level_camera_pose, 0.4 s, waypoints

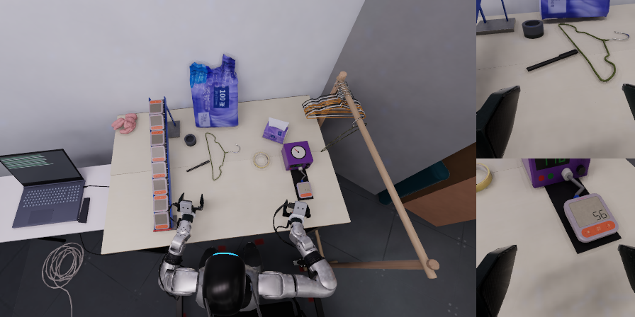R 252 1045 257, 20 51 84, 97 -1 -23, 83. L -231 1042 296, 8 22 97, 100 1 -8, 83. Camera 1145, -1 91 42, 100 2 0
R563761314520551584597499477083 L442761324508522597600501492083

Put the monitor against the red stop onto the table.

L421758295492532594600501508083
